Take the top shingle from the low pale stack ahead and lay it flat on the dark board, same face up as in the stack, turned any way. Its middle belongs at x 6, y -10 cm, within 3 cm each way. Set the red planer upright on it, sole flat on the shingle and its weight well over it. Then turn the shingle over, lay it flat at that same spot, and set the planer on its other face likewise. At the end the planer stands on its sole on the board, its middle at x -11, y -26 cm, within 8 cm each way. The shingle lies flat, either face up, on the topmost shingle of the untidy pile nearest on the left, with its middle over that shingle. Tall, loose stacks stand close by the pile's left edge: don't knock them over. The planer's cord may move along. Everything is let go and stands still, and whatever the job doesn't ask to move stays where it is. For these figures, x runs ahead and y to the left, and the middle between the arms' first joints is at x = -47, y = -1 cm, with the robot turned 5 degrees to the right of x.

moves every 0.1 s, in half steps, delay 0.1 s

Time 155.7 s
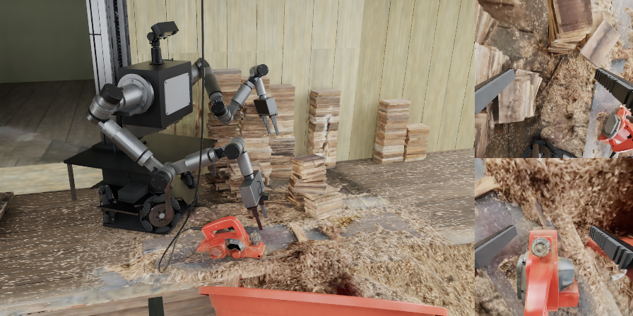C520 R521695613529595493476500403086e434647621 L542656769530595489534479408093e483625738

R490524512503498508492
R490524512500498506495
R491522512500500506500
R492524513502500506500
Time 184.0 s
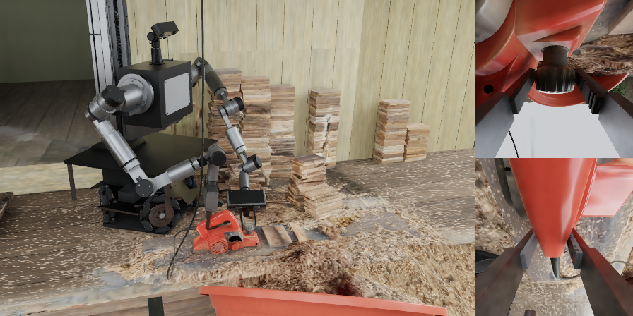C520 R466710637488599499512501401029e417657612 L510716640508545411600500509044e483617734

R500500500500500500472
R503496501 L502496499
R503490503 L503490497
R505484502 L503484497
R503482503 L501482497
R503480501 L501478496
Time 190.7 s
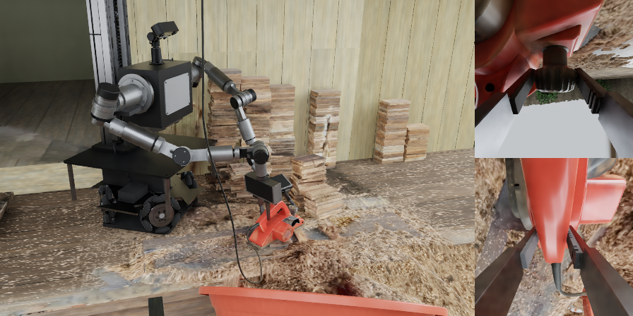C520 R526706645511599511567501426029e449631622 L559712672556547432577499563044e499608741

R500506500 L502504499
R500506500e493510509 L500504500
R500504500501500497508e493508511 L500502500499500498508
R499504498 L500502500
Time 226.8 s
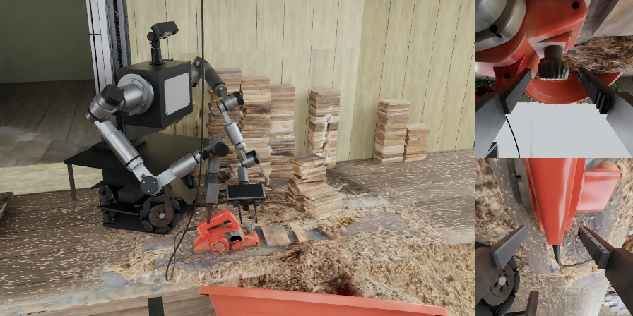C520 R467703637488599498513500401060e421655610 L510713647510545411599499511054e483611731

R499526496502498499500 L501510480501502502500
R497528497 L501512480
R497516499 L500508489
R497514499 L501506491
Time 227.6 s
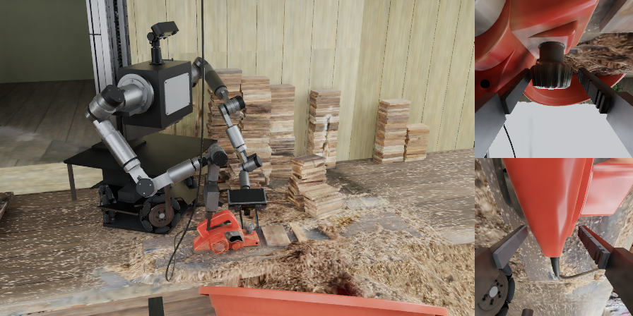C520 R467710636488599499514501401052e418656609 L511715641509545411599501510047e484616734

R500500500500500500460 L496506499500500500460
R500500500500500500460 L500502500502500499460
R500500500500500500467 L501502502502500499460
R500500500500500500472 L500500500500500500460
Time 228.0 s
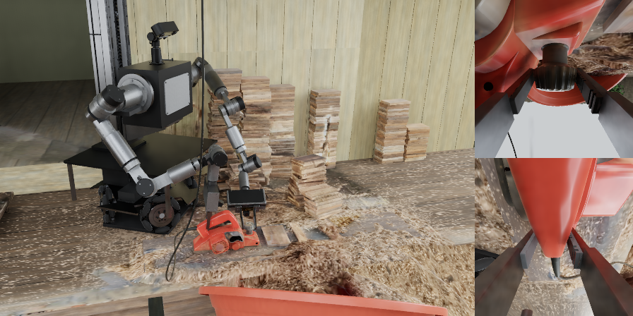C520 R467710636488599499514501401029e418656609 L510715640509545411600500510044e484616734

R500500500500500500472
R500500500500500500472
R503494501 L502496499
R505490502 L503492497
R505486502 L503486497
R503482503 L501482497
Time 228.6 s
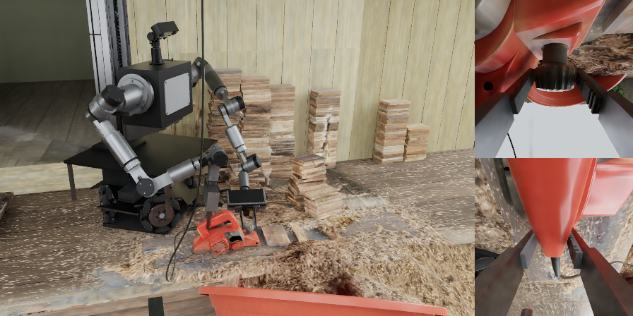C520 R467710636487599499515501401029e419656609 L510715641509546412599501511044e484615733

R501478502 L501476496
R501478502 L501476497e511472494
R500476500 L501472497e513470495
R502472499 L502470499
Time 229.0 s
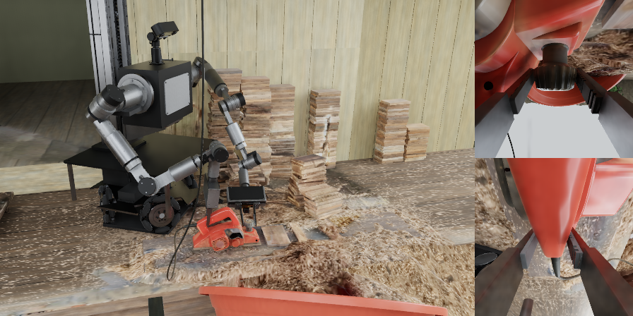C520 R467705636487599499516501401029e421655610 L510711641509546412599502511044e485610732

R502484499 L501480497
R501496502 L501492497
hold
hold
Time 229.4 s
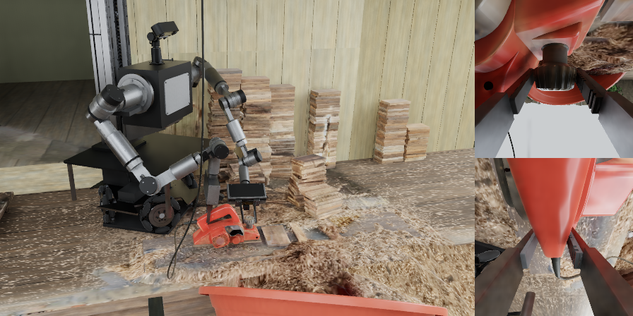C520 R467704636487599499515501401029e422655610 L510709641509546412599502511044e485607731

R504498501497502499490 L504498499499500496490
R507498502 L509498501498498494490
R517498505499498496490 L515498507499496496490
R525498506501494496490 L522500513501494497490
R523498504501494497490 L521500511501494497490
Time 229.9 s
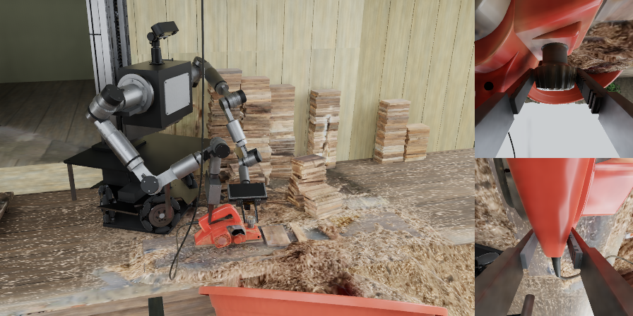C520 R470704637489599497518499402029e423654610 L513709643512546412599500514044e486607731

R521498505501496497490 L519498512499494498490
R525498506501494496490 L523498515499494498490e520496510
R527498505501494496490 L524498515500492500490e521496511
R525498504501494496490 L524498513500494500490
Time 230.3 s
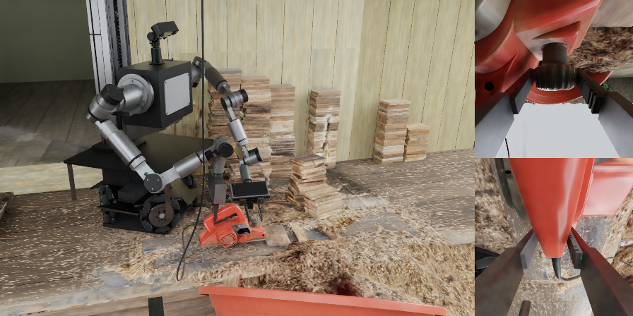C520 R475704637492600497523499403029e426652610 L518709646517546413598499519044e488606732

R525498504501494496490 L522498513500494500490
R527498505501494497490 L523500517500492500490
R527498505503494497490 L525498516499492498490
R525498504502494495490 L522498513499494498490
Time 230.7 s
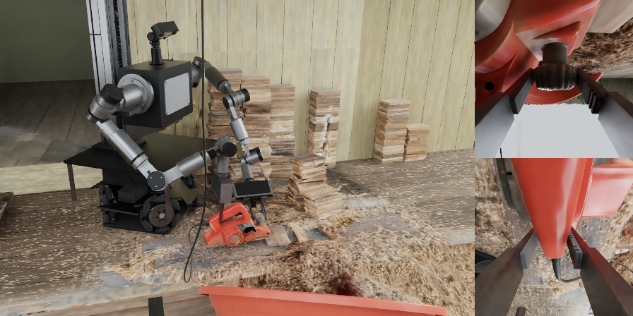C520 R480704638494600498528500404029e428651611 L522709649522546414597499524044e490606733

R525498504501494496490 L521498511500494500490
R527498505501494496490 L524498513500492500490
R530498506501494496490 L525498516500490500490
R525498506501494497490 L522498513498492501490e515500512
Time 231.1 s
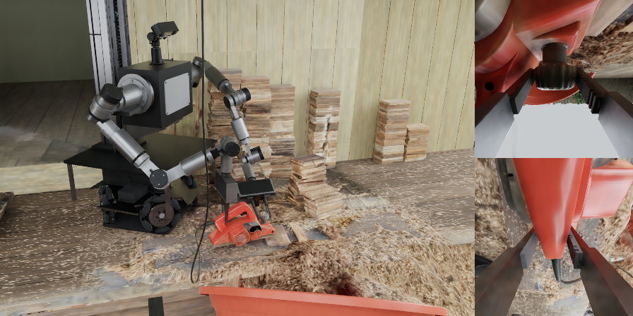C520 R485704639497600498534499406029e430649611 L527709652526547416596499529044e492605734

R525498506501496497490 L522498513498494501490e517500513
R527498505502494495490 L524500515500492500490
R529498504502494495490 L524498515500492500490
R525498504501496497490 L522498513498492501490
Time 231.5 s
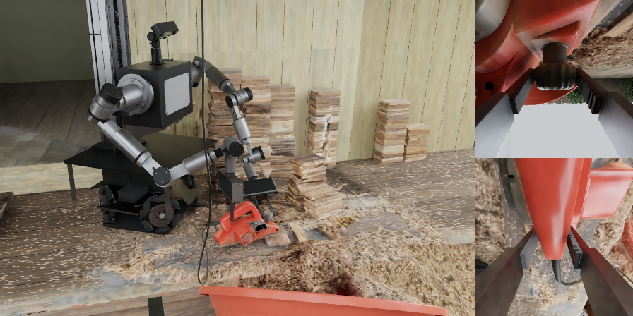C520 R491704640499600500539500408029e433647611 L531709655531547417594499534044e494605736

R525498506501494497490 L522498513498492501490
R528498507502494495490 L523498515500492500490
R529498504502494495490 L523498515500492500490
R525498504 L521498511498492501490
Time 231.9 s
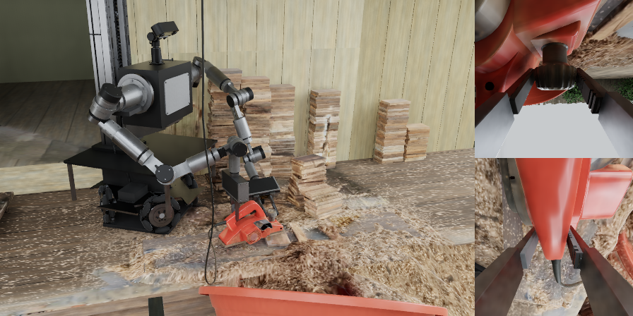C520 R497704641502600501544500410029e436645612 L536709659536546419592498540044e495605737

R525498506501496497490 L522498513498492501490
R528498507503494497490 L524498515500492500490
R530498506502494495490 L524498515500492500490
R525498506502494495490 L521496511498492501490
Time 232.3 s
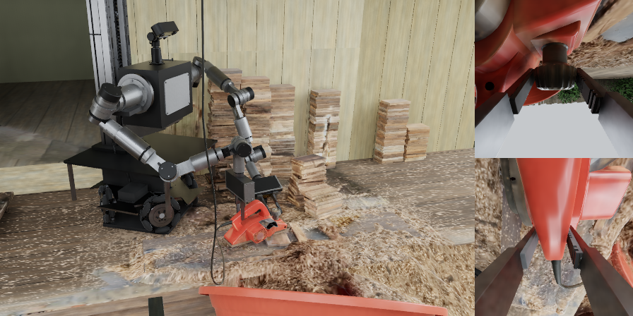C520 R502704642505600502549500413029e438643613 L541709662540546421590498544044e496605737

R525498506503494497490 L522498513498492501490
R527498505501494497490 L522498513498492501490
R529498504501494497490 L524496515498490501490
R527498505503494497490 L522498513500492500490
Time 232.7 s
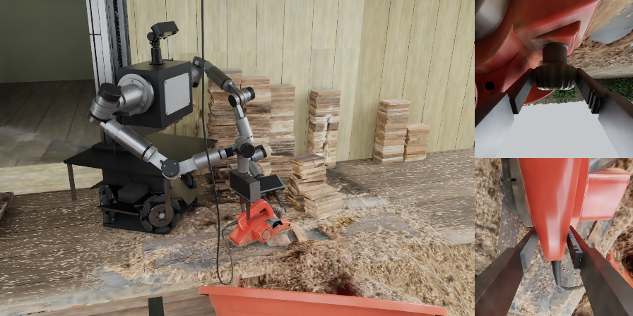C520 R507704643506600504553500415029e440641614 L544710664544546423587498549044e497605738

R528496507503496497490e508494516 L521498511498492501490
R528496507503494497490e509492520 L522498513498492501490
R530498506502494495490 L523498515498492501490
R528498507503496497490 L522498513498492501490
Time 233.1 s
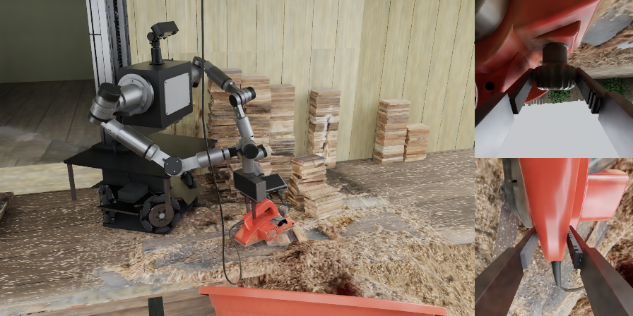C520 R512704644508599506558500418029e443639616 L549710667548546425585498553044e498605739

R528498507503496497490 L521498511498492501490
R528496507503494497490 L522498513498490501490
R530496506503494497490 L522496513498490501490
R527496505503496497490 L521496511498492501490
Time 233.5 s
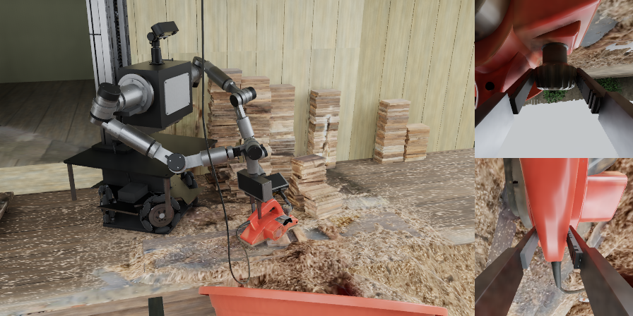C520 R518704644509599508562500422029e445636617 L553710670552546428582498558044e498605740

R525496506503496497490 L519498512498494501490
R524496506e509490518 L517498511498494501490
R521498505501496497490e507492519 L516498509498494501490
R519498506 L513498506500494500490
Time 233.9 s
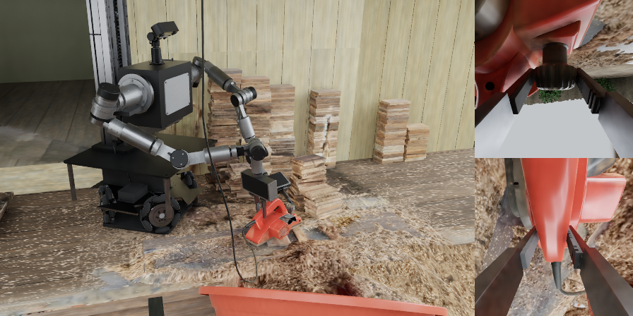C520 R523704646511599510566500425029e448633620 L557710673555546431579497561044e499605740

R517500505503498497490 L510500505
R514502503 L510504505498496501490
R510502503 L508504504
R505504502 L503504501
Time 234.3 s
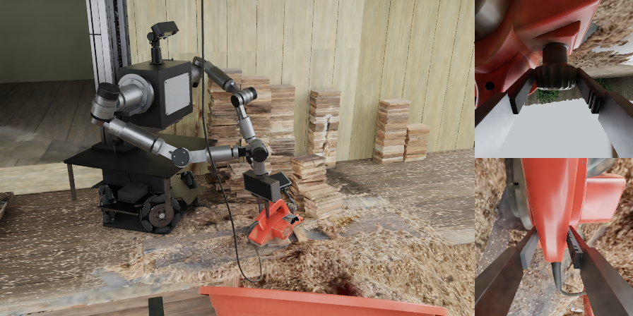C520 R525705646512599511567500426029e448632621 L558710674557546432578497563044e499606741

R503506501 L502506499
R503506501 L502508499
R503504503 L500506500
R503504501e496504512 L500504500
